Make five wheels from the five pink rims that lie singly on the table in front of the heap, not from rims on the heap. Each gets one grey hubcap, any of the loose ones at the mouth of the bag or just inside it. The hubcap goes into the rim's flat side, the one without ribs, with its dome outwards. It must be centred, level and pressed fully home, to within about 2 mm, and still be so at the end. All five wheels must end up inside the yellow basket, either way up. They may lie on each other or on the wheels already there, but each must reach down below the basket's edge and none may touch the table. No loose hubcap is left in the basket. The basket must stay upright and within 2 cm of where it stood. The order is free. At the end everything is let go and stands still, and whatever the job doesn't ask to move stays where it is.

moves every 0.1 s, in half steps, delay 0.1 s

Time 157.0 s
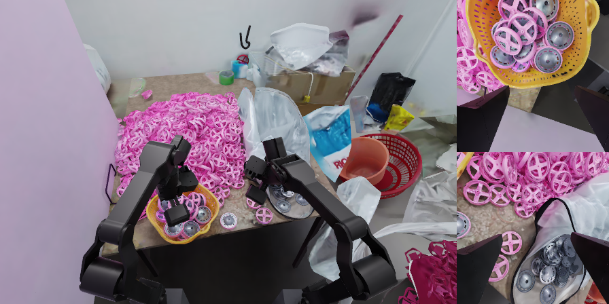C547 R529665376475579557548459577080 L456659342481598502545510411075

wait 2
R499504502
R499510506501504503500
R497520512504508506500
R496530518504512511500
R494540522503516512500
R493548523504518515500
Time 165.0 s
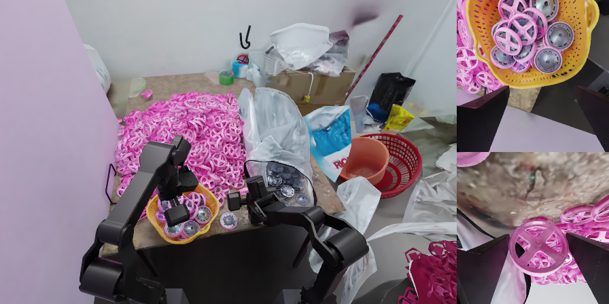C547 R523696383480565573403495478063 L456659342481598502545510411075

hold
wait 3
R496510500
R493522501
R490528502
R490528502
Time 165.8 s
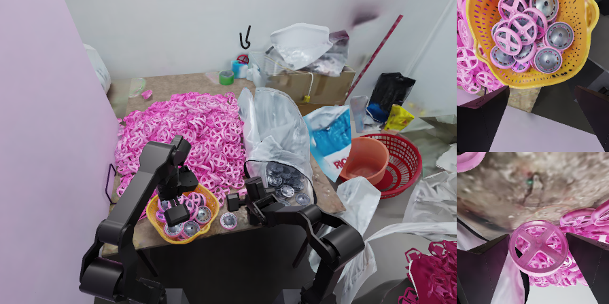C547 R522699384480565573403495477063 L456659342481598502545510411075

R491524500
R496518500500500500508
R498514499
R503512490496500498500
R506508483492500498500
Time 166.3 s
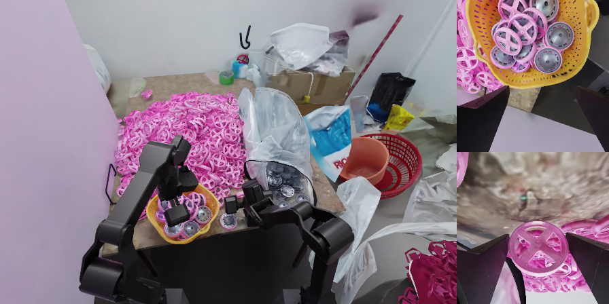C547 R520703384480565573403496477064 L456659342481598502545510411075

R509514477485500495500
R507518477480500495500
R506518478480500495500
R506522478478500494500
R506516487487500496500
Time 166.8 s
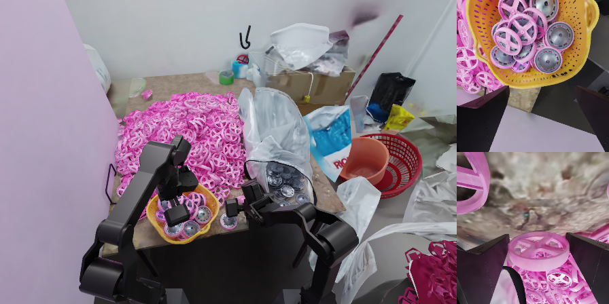C547 R522706379482574565403496478064 L456659342481598502545510411075

R502506496
R501504498500500500514
R501502498500500500514
R501504498498500499508
hold
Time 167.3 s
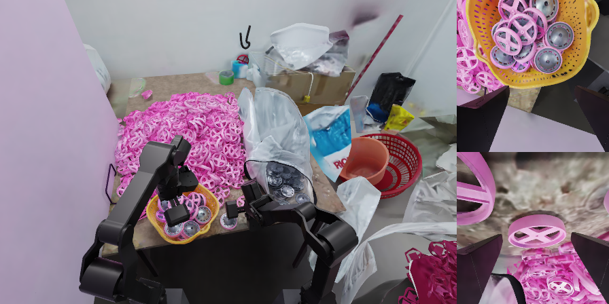C547 R522707378483577561403496478078 L456659342481598502545510411075

hold
hold
hold
R500474500
R500450500
R531434477515496505500
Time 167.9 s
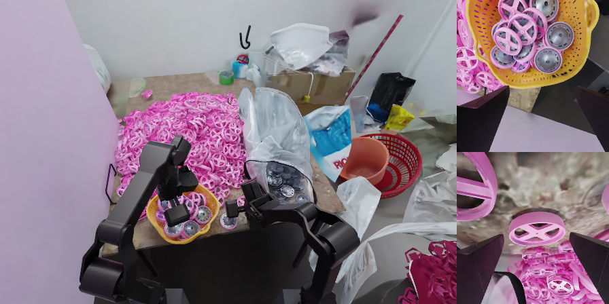C547 R522705378484577561403497478077 L456659342481598502545510411075

R565434452531492508500
R551466463522494506500
R514488489508498502500
R496496500
hold
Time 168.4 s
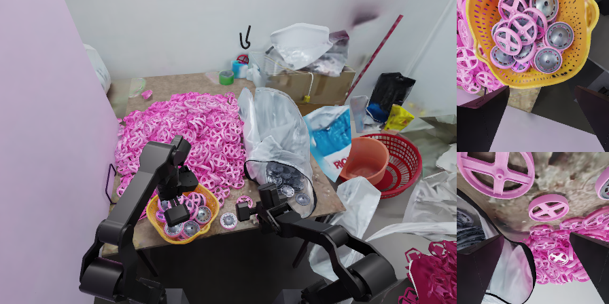C547 R530694372478568570404496474077 L456659342481598502545510411075

hold
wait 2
R515508492
R548526470504500502500
R567540448505498503500
R556534452
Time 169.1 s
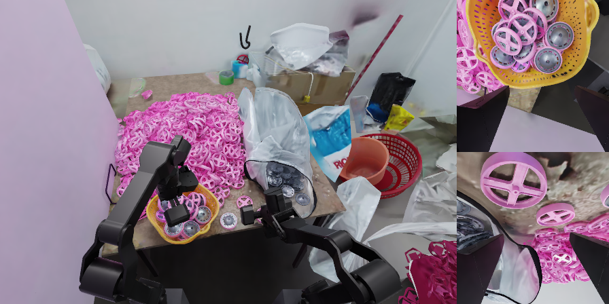C547 R536697368478566572403495475077 L456659342481598502545510411075

R525516476
R504502495
hold
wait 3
R498512504
R497524505
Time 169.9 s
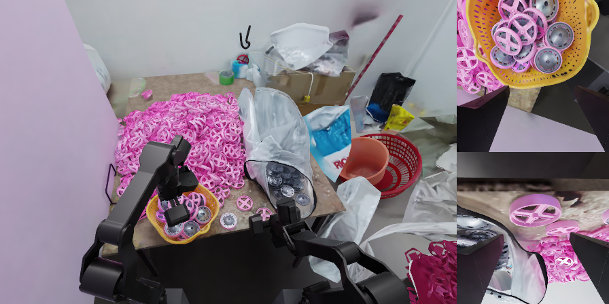C547 R541700364476565572404495473077 L456659342481598502545510411075

R498520504
R498520504
R498526504
R498520504
R498514504
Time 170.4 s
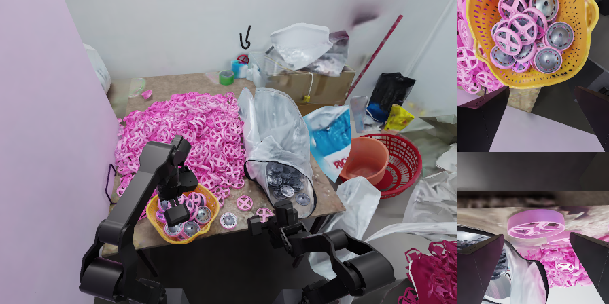C547 R540706365476565572404495473077 L456659342481598502545510411075

R499514502
R500510500
hold
R500502500500500500482
R500502500500500500482
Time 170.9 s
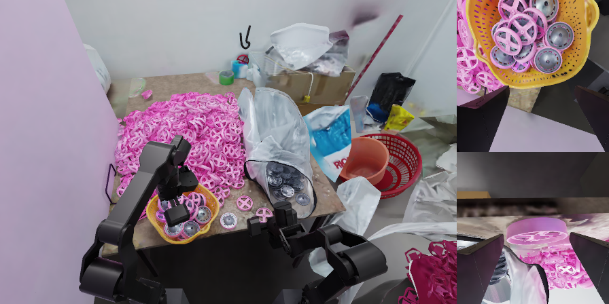C547 R540707366476565572404495473071 L456659342481598502545510411075

R500500500500500500493
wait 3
R500500500500500500506
hold
R500478500
R501456498
R476440522
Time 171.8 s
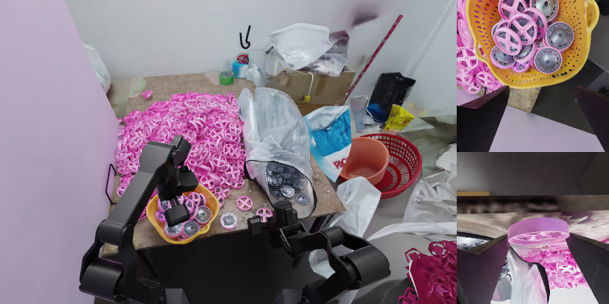C547 R541705365477565572404495474063 L456659342481598502545510411075

R452436544
R464458534492526534500
R490484511480554566500
R500500500473568585500
R499498502473568585500
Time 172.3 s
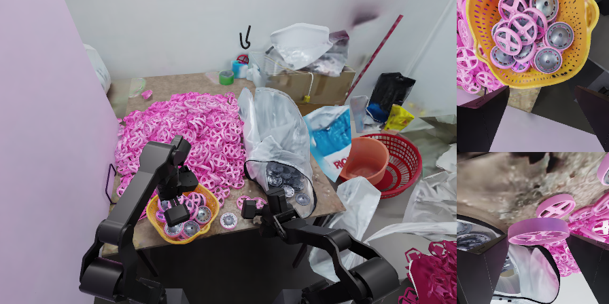C547 R535697370476565572406467499063 L456659342481598502545510411075

R501496503475568584500
R499496502475566584500
R499498502475566584500
R501498503474566583500
R500498500473568585500
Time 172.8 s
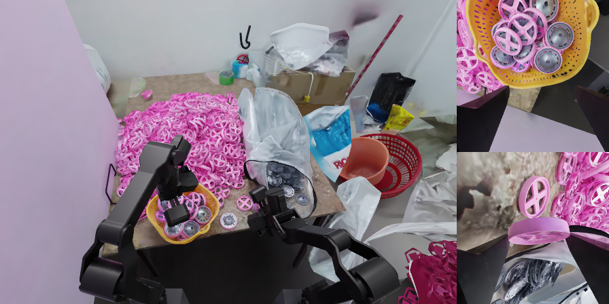C547 R534698369475564572465424555063 L456659342481598502545510411075

R501498503473568585500
R499498502474566583500
R499496502475566584500
R499498502475568584500
R499496502475568585500
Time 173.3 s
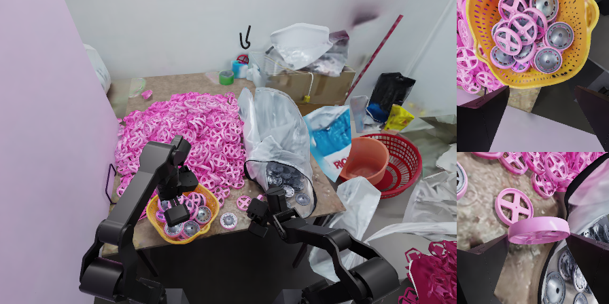C547 R533698369475564573554447565063 L456659342481598502545510411075

R499498502474566583500
R499498502474566583500
R501496503485540550500
R501496503496514518500
hold
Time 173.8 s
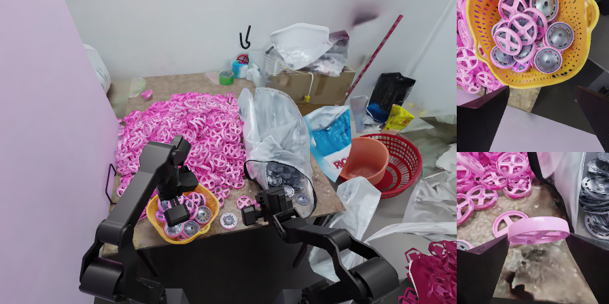C547 R532697369476563574595501531063 L456659342481598502545510411075

hold
hold
R499510502510500503500
R499522502517500506500
R500518500513500504500
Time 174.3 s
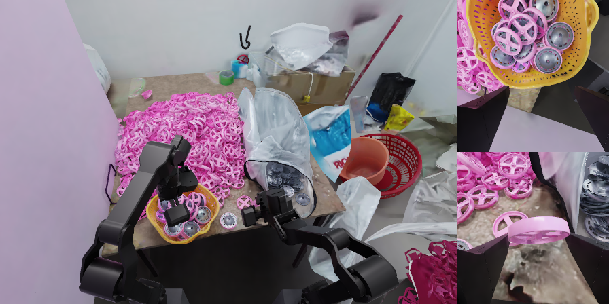C547 R531698369475560576595500532063 L456659342481598502545510411075

R500518500512500503500
R501522503518500504500
R500518500513500504500
R500510500505500503508
R500510500
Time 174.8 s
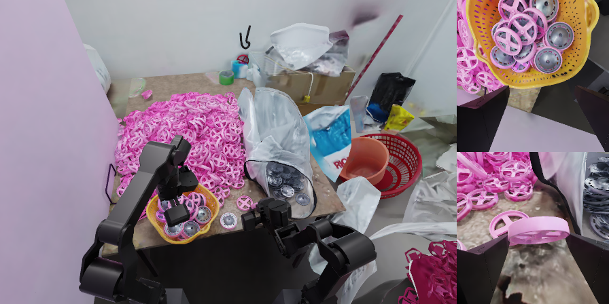C547 R531703370472549582595500532064 L456659342481598502545510411075

R504510491496500498500
R506508483493500497500
R506512478485500495500
R506516478481500493500
R507518481481500493500
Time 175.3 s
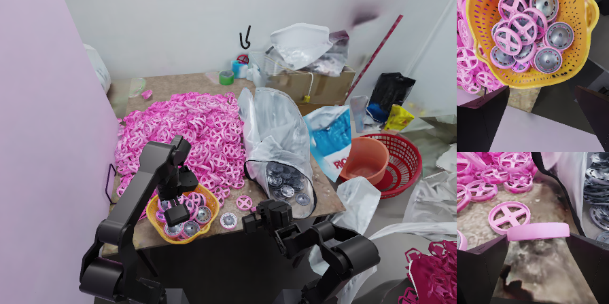C547 R532704367473555579595500532064 L456659342481598502545510411075

R509520482481502493500
R503512488488500497500
R502504496
R500500500500500500514
R500500500500500500514
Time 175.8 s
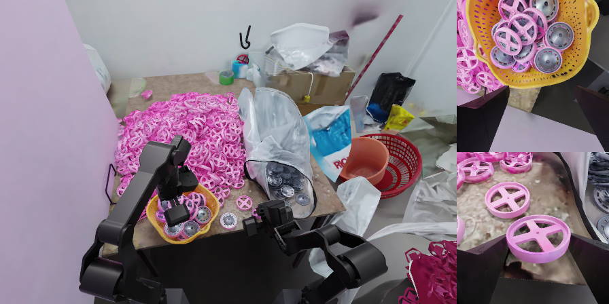C547 R533708364476564573595500531067 L456659342481598502545510411075

R500500500500500500508
hold
hold
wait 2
R500476500500500500491
R500450500500500500491
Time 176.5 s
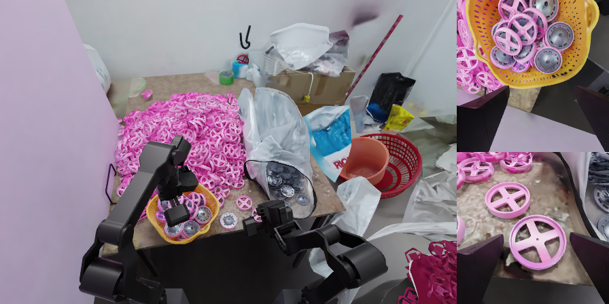C547 R533707364476564573595500531074 L456659342481598502545510411075

R538436518487496489500
R576438532474490481500
R556462522482492487500
R517486506495496497500
hold
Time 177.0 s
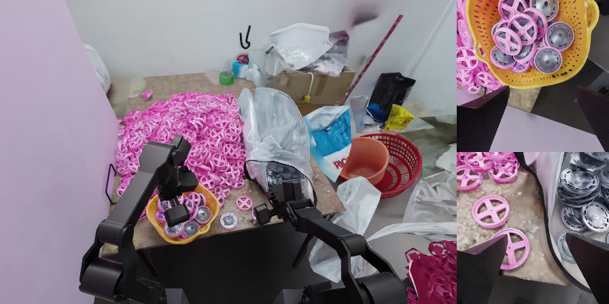C547 R543695368478573564593497536068 L456659342481598502545510411075

hold
hold
hold
R503502504499500497500
R512502512495498493500
R523502522490496489500
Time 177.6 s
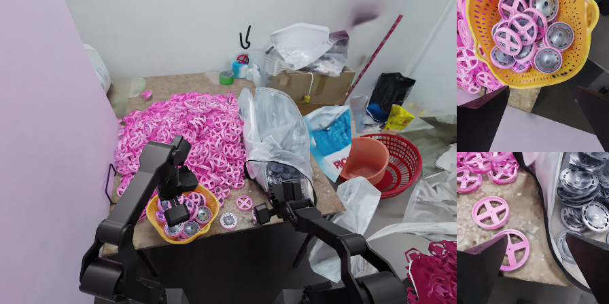C547 R543695368478574564593497536068 L456659342481598502545510411075

R536506531484494483500
R549508537479494479500
R560508542476490480500
R570512540474488481500
R573512537471486482500
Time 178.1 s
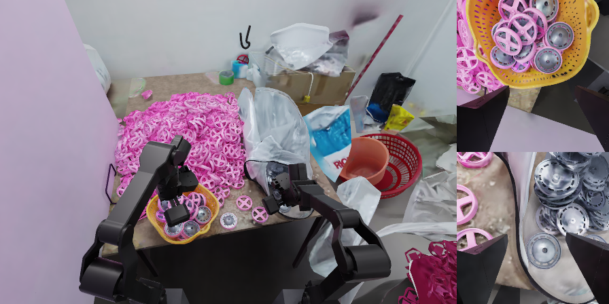C547 R555697376487586549590490543068 L456659342481598502545510411075

R575514529469486485500
R577512524470486488500
R573514515472486493500
R566512510475488497500
R556510504480488499500
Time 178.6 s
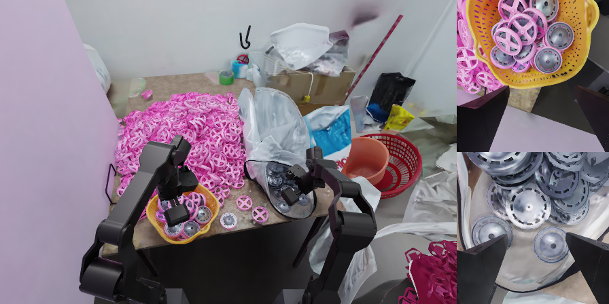C547 R573701382490596525583494555068 L456659342481598502545510411075

R541508502485490499500
R524504501491494500500
R509502500
hold
hold
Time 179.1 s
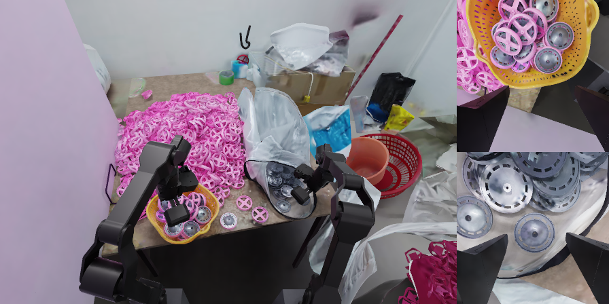C547 R581702382489598515580500560068 L456659342481598502545510411075

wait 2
L509502509499502502500
L534514527494512504500
L567530545490522506500
L597550557488532507500
L623568557487538509500
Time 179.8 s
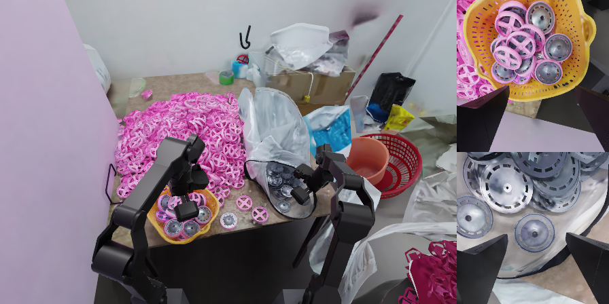C547 R581702382489598515580500560068 L465663348478598499535507407075

L639582547485540513500
L642590528485540513500
L631590510488536512500
L604578497490528511500
L563550495497516507500
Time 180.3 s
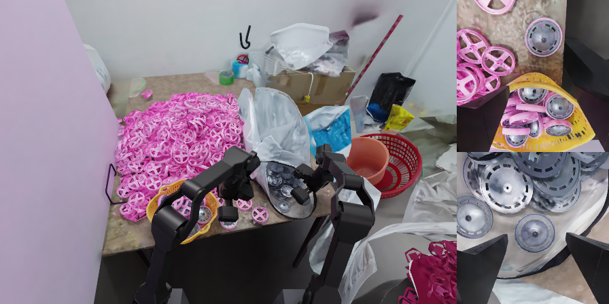C547 R581702382489598515580500560068 L497684356468595496503497400075

L525520499499506502500
L504502502
hold
hold
hold
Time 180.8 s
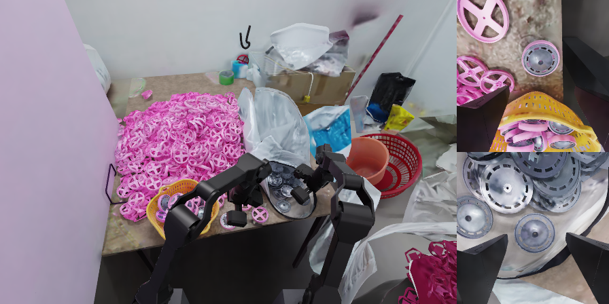C547 R581702382489598515580500560068 L503688356466594497498496400075

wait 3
R500508500 L500512500
R499514502498500499500 L499524502
R498518499 L498532499
R500518500496500498500 L500532500
R500518500 L498532499
R500516500 L500526500
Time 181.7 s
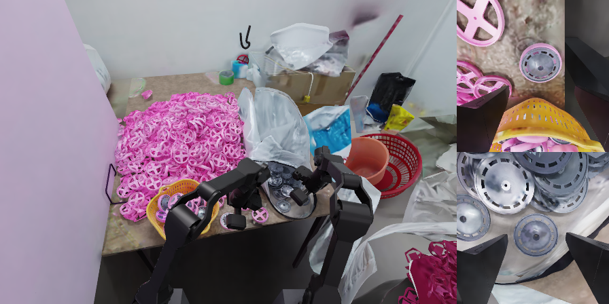C547 R580706382489599513580501561068 L502694356466594496498496400075

R500508500 L498526499
R502506501 L500528500
R500506500 L498532499
R500506500 L498532499
R500506500 L498532499
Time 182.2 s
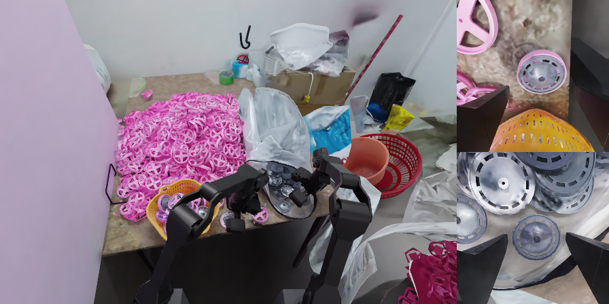C547 R580708382489599513579500561068 L502701356466594496498496400075

R500504500 L498526499
R500506500 L498520499
R500508500 L498516499
R502506501 L500514500
L500514500
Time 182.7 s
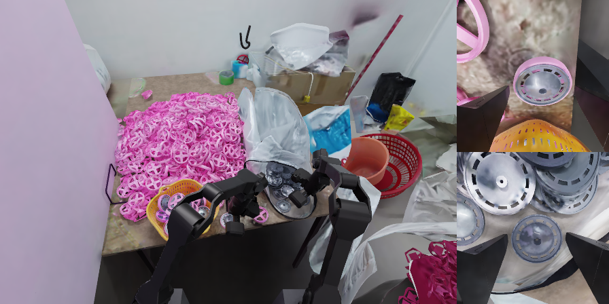C547 R580709382489599513579501561068 L502706356466594496498496400075

R500500500498500499484 L500508500
R500500500498500499484 L498504499
R500500500500500500495
hold
hold
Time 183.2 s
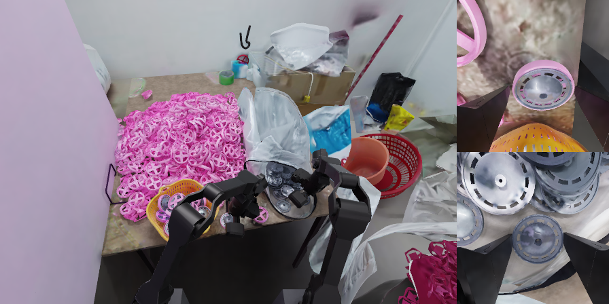C547 R580709382490599513579501561056 L502707356466594496498496400075

hold
R500500500500500500506 L500502500499500502483
L501502498499500502483
L500500500500500500493
L500500500502500501495
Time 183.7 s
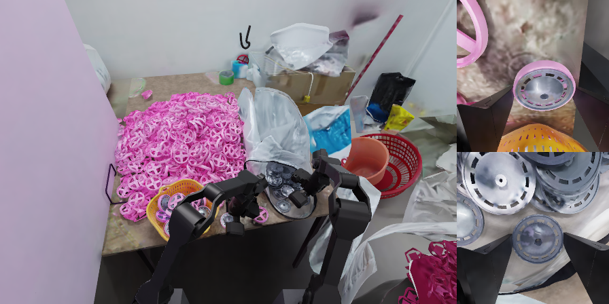C547 R580709382490599513579501561056 L502708356466594496498496400063

L500500500500502500495
L500500500500500500495
L501500498500500500505
hold
R501472485 L515454501
R501446470 L529408499
R459432474504500502500 L524380501504484497500
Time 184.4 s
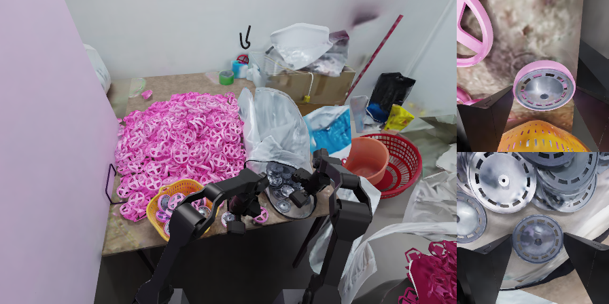C547 R580706381490599513580500560056 L504703356465594497498496400063

R417436478504500506500 L507380499505468494500
R393438487502500505500 L457402502506460492500
R398434486 L420424501507460490500
R400434485 L399436503509462491500
R400434487 L399436503511464490500
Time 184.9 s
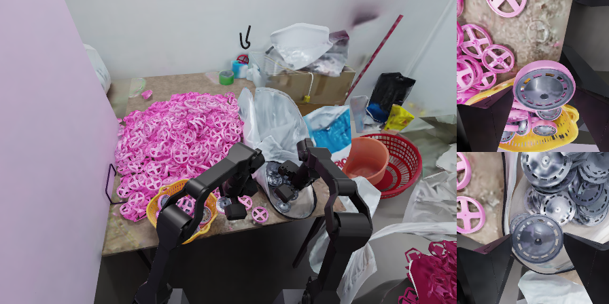C547 R560690376487598514580502560056 L496678356472596493525500403063

R400436485 L400436501515466487500
R400434487 L399436503520468485500
R440462491 L441462503515482492500
R479486497 L481486502505494498500
R504502500
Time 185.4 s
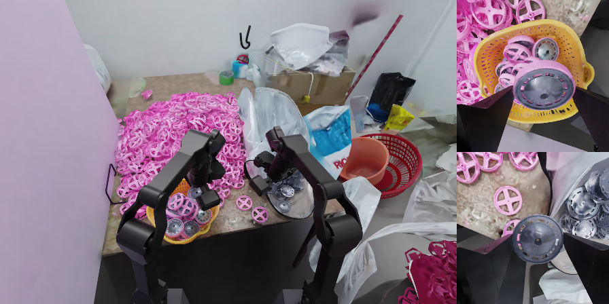C547 R539677374488598514580501560056 L476665356481598499548508412063

hold
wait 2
L500500500
L500502500501492498500
L499506502500484496500
L501510503499474493500
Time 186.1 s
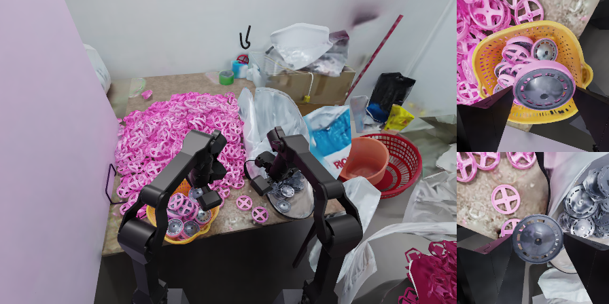C547 R540677374489598514580501560056 L476665356482598498550508414063

L500512504499466493500
L500514504497460492500
L499516506495454491500
L498518508495448491500
L500518509495444491500
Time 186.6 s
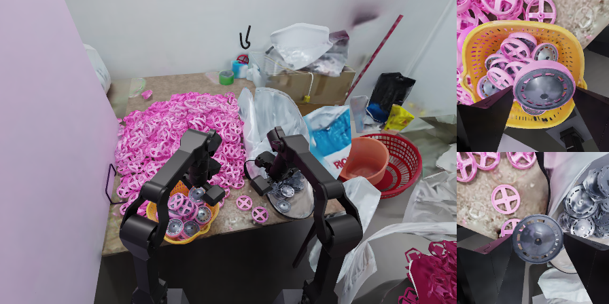C547 R540677374489598514580501560056 L477669357489599491576502435063

L500520509494440490500
L500520509494436490500
L498520508491434491500
L497520510490434493500
L497520510490436493500
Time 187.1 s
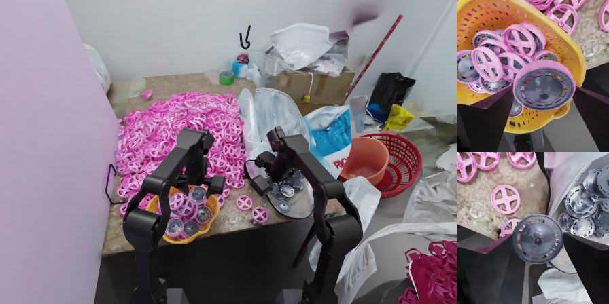C547 R540677374489598514580501560056 L478674359503599484598494483063

L497518510489436495500
L497518510489438495500
L497516510488440497500
L497516510488444497500
L497516510488450497500
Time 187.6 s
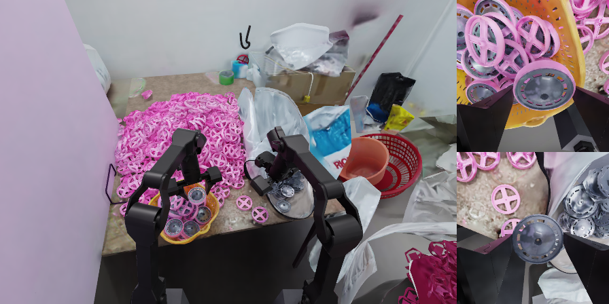C547 R540677374489598514580501560056 L478678362516597479593493537063

L498512508488456497500
L499510506490462497500
L498508504492468498500
L498506504496478500500
L499504502496488500500
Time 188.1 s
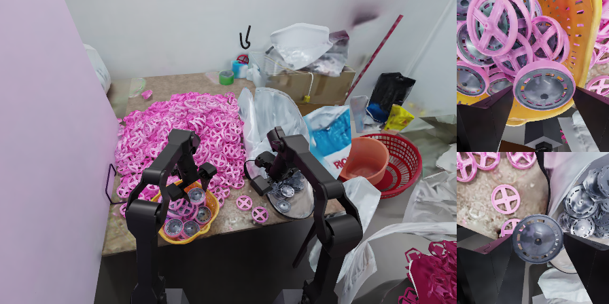C547 R540677374489598514580501560056 L478680364524595479575496566063

hold
hold
hold
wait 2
R488514503
R459552511
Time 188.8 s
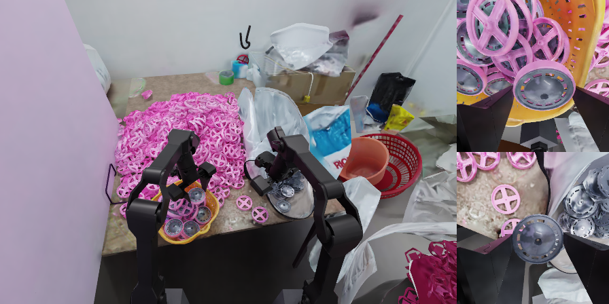C547 R540677374489598514580501560056 L478681365525594479573496568063

R427590514
R411614506
R413608496
R441574494
R475532497
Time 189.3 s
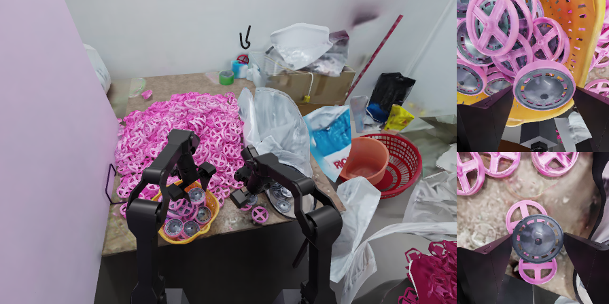C547 R522699374489598514580500561056 L478681365525594478573496569063

R496504500
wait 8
R496506503 L500502500
R493512505 L500506500
R489516508 L500508500
R489514510 L500510500
